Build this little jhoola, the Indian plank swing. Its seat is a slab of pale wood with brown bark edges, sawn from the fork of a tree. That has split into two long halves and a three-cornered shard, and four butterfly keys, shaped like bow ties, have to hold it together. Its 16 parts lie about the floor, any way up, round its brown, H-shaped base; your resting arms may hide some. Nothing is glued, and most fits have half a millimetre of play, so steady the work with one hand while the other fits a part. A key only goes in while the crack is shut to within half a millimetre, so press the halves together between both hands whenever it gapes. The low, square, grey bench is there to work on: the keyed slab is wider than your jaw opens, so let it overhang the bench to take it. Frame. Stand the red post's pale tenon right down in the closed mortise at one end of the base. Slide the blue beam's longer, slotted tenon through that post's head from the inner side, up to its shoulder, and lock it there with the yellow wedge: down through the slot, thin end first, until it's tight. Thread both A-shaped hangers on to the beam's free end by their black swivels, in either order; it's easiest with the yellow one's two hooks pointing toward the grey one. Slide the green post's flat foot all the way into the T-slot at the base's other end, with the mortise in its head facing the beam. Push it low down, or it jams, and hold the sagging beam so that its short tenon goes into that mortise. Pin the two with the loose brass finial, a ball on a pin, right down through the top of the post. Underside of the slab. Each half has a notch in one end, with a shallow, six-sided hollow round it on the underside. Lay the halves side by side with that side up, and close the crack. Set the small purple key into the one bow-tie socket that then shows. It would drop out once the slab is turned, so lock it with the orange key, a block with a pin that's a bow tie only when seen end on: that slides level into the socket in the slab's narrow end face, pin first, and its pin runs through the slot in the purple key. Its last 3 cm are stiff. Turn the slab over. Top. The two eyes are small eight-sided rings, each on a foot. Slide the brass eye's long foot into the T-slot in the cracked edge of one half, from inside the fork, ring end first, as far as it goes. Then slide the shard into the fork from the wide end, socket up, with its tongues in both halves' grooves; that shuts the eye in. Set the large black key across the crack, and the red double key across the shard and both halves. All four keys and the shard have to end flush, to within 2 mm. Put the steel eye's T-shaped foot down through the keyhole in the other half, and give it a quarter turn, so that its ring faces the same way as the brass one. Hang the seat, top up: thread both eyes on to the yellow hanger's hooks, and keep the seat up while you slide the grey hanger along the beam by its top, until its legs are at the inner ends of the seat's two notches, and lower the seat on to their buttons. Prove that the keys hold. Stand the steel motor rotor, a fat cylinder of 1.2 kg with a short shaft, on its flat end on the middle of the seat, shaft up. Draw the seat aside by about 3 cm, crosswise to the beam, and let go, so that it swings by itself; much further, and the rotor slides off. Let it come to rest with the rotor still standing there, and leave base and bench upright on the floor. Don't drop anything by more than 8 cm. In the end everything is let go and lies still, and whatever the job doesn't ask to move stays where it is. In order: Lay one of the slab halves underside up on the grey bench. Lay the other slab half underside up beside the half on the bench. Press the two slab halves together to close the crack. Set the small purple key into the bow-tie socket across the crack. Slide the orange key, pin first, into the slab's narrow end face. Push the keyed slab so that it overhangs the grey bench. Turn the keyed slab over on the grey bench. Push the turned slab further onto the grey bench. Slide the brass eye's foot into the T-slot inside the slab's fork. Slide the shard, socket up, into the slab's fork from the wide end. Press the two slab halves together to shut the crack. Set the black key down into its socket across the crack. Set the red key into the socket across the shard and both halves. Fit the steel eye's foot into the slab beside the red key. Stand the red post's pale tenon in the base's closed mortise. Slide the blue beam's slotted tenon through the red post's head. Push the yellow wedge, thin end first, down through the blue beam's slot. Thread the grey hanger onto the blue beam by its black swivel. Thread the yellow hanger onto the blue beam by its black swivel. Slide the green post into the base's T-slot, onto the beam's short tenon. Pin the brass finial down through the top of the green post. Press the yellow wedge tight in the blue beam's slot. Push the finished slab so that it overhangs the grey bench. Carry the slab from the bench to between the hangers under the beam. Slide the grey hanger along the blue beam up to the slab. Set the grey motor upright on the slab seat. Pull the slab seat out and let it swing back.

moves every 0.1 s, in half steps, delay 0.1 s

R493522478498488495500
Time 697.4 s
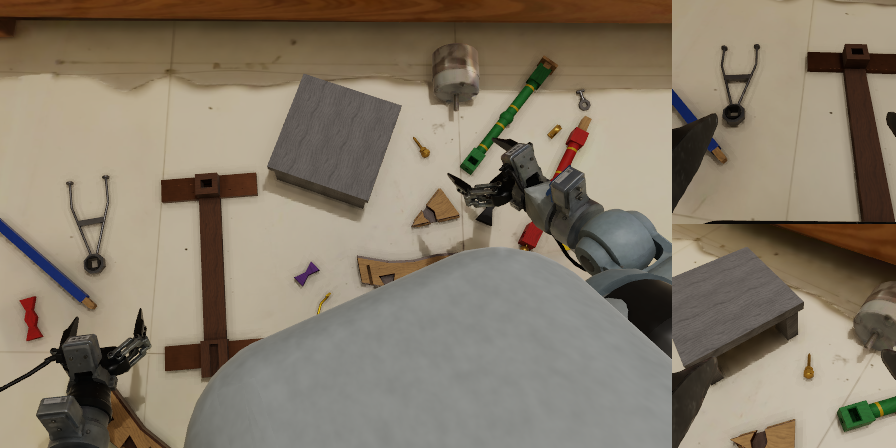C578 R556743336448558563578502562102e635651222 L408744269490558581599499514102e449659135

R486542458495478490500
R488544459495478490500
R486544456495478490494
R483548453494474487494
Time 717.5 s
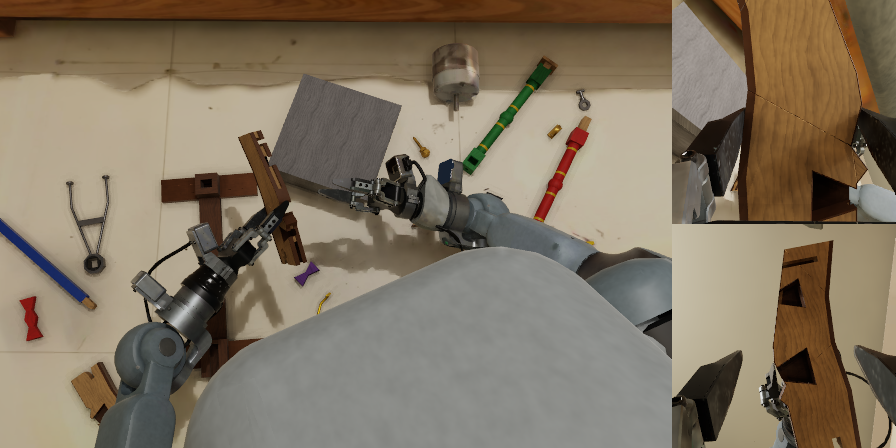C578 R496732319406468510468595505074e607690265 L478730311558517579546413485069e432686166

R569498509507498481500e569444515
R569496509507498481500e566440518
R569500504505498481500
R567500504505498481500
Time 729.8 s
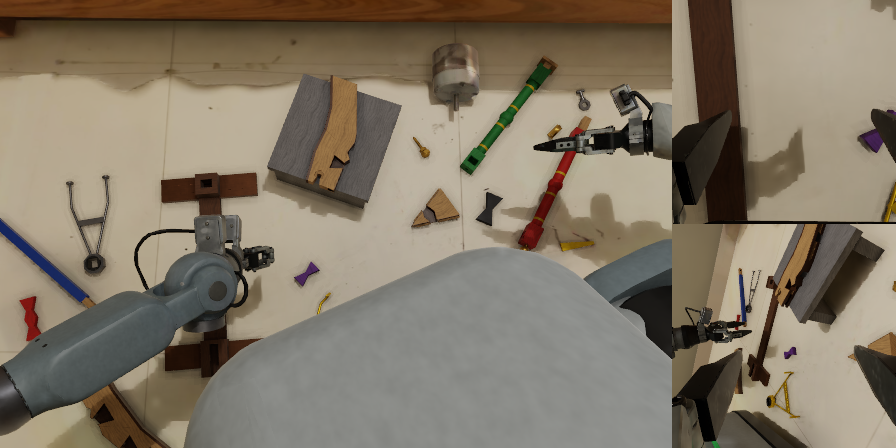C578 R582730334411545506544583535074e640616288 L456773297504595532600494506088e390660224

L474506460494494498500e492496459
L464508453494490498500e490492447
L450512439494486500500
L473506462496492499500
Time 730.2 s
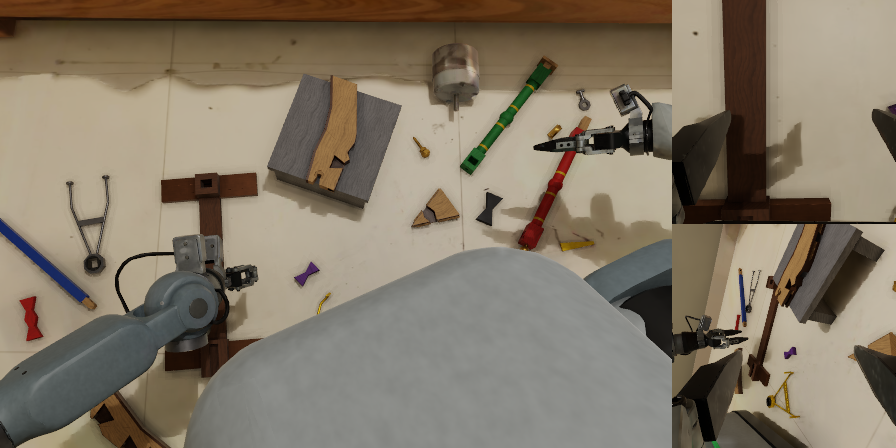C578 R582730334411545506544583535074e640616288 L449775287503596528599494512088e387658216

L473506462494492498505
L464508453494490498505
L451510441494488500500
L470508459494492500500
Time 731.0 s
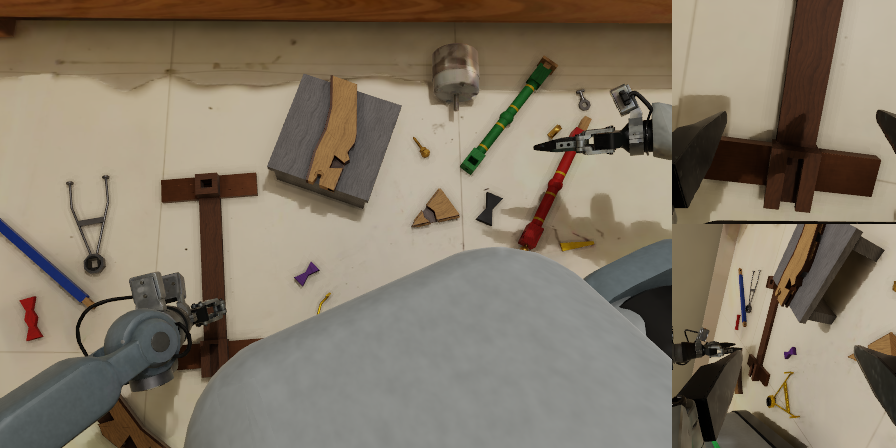C578 R582730334411545506544583535074e640616288 L435778269501598521596494526092e383649203

L470508461496492500500
L464508454496490499500
L450512439492488499500
L467510458494492500500
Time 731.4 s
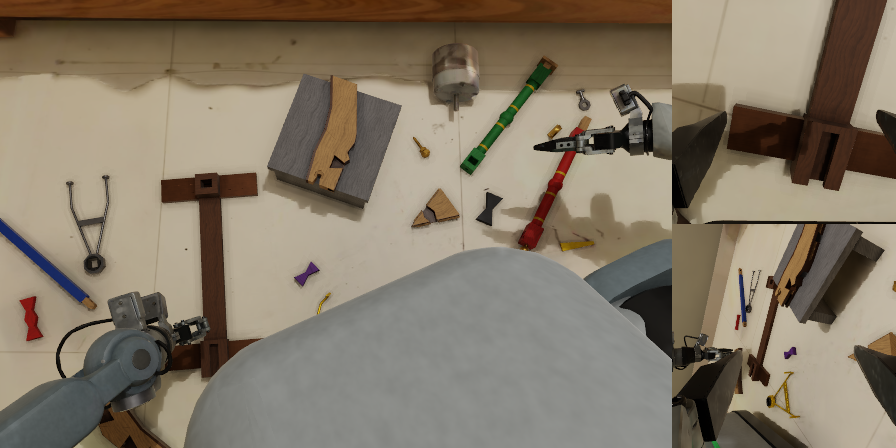C578 R582730334411545506544583535074e640616288 L428780260500598517595494532092e383645196

L468508460496492500500
L462510452494490498500
L449512436492488499500
L464508459494492500500
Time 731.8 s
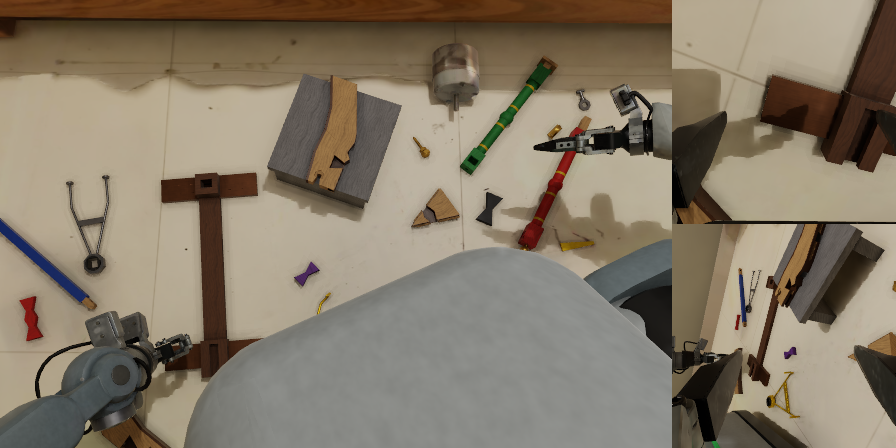C578 R582730334411545506544583535074e640616288 L420781251500599514592495538092e382641192

L467508458494492500500
L462510452494490500500
L447514437491488501500
L467510458494492500500
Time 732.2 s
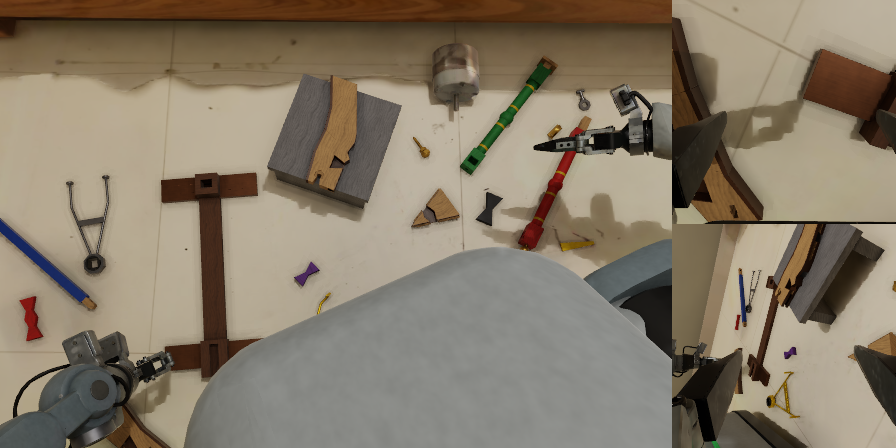C578 R582730334411545506544583535074e640616288 L413783242500600509590496544092e382637188

L464508459496492500500e504490478
L461510451494490500500e505486476
L448512440491488501500
L465508461496492500500
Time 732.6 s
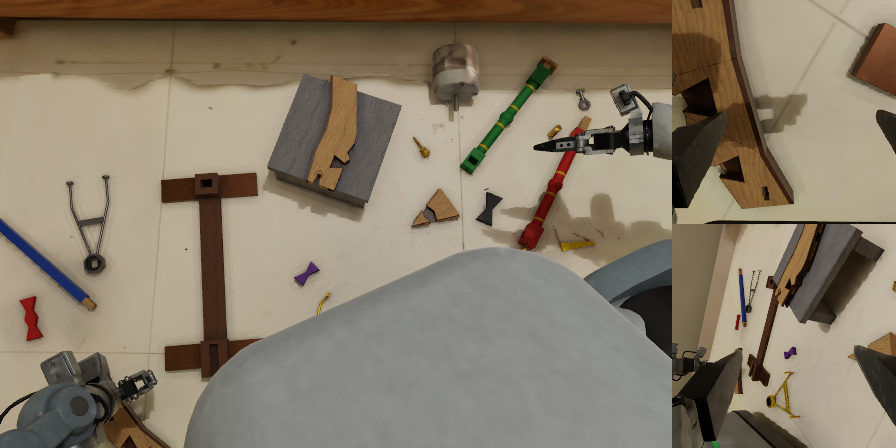C578 R582730334411545506544583535074e640616288 L406785233500600505587498550092e382634184

L471506468496494500500
L476506468496494499500
L473506469496494500500
L476504472496494500500
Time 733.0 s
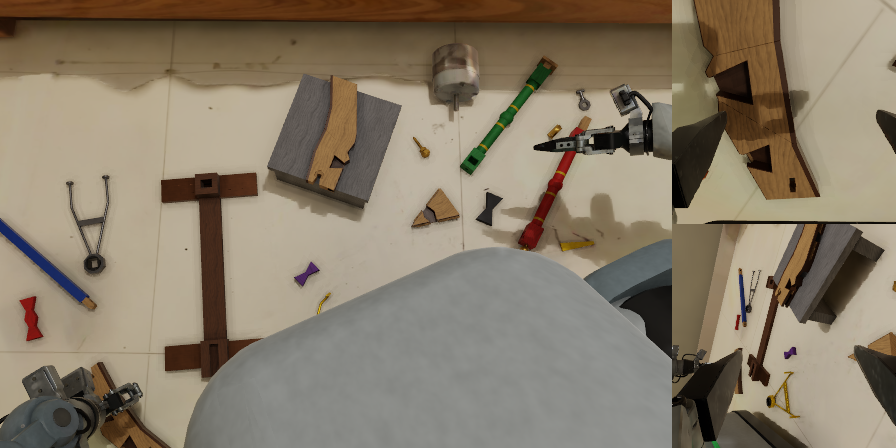C578 R582730334411545506544583535074e640616288 L400786227500600503584499554092e382632183

L484504479
L485504482498496499500
L487504482
L488502485497496501500
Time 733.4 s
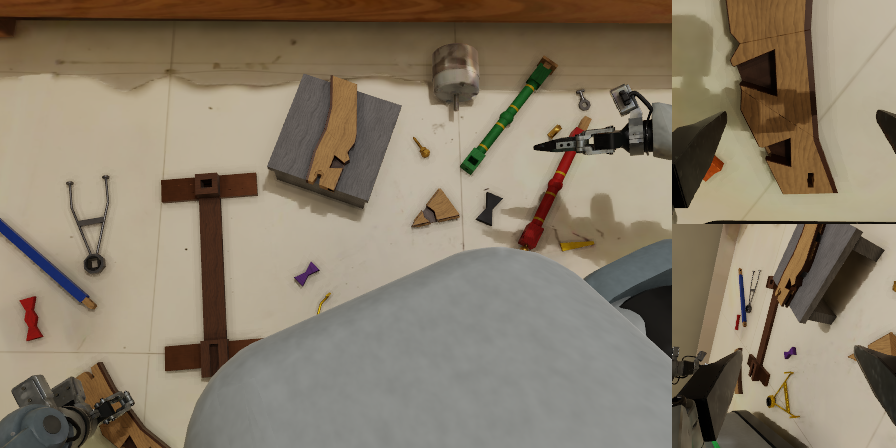C578 R582730334411545506544583535074e640616288 L397786223500600501583499556092e382631182

L488502485
L490504488
L491502490
L495502492
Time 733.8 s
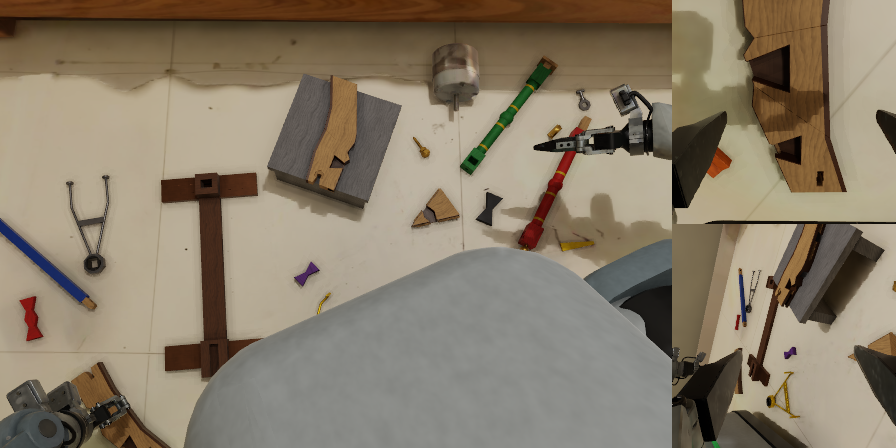C578 R582730334411545506544583535074e640616288 L395787221500600500582500557092e382631182

hold
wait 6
L498522499498500499491
L498540499498500499491
L499536497500500500493
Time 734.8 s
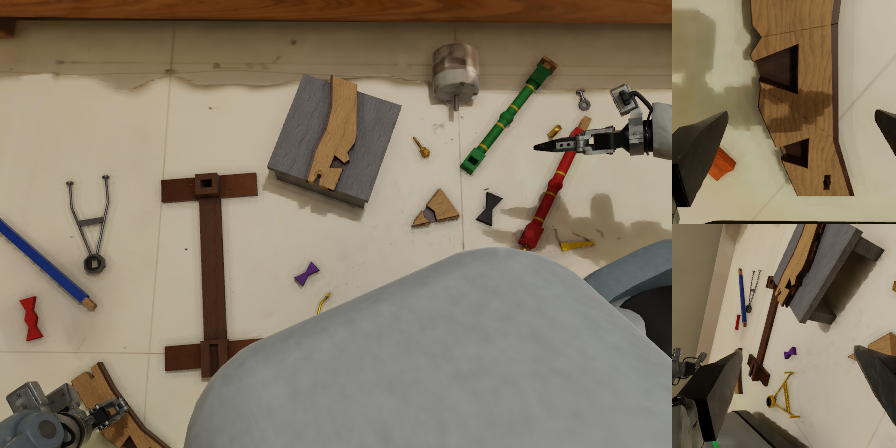C578 R582730334411545506544583535074e640616288 L395790220500600500582500558089e383632182

L498530495500500500492
L497526497500500500494
L500524500
L499516497
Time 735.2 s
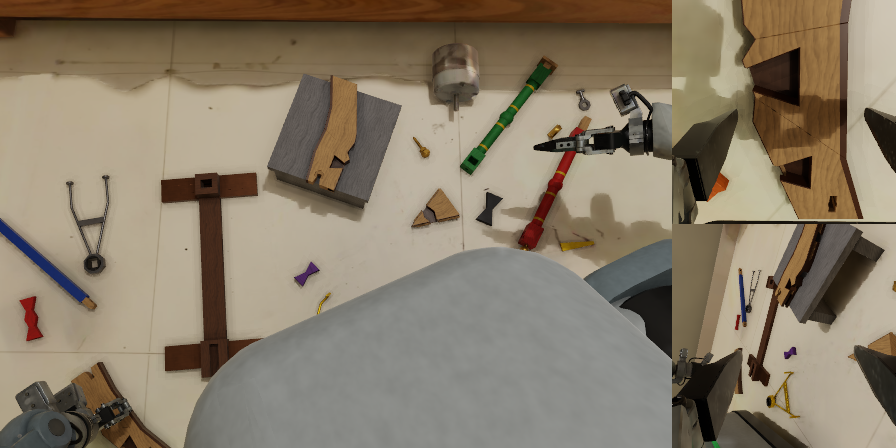C578 R582730334411545506544583535074e640616288 L395796220500600500582500558080e383637184

L499514497
L500516500
L500516500
L500516500
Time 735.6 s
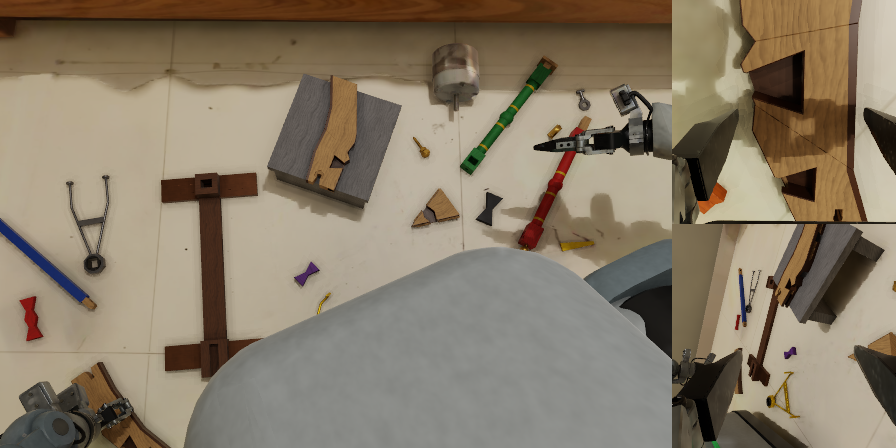C578 R582730334411545506544583535074e640616288 L394799220500600500582500558079e383640186

L500516500
L500510500500500500494
L500502500500500500494
hold
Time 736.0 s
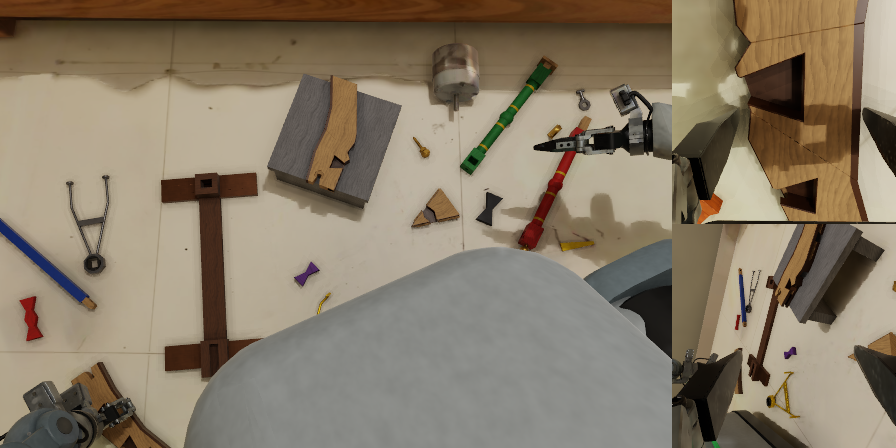C578 R582730334411545506544583535074e640616288 L394801220500600500582500558077e384642186

hold
hold
hold
hold
L500500500500500500460
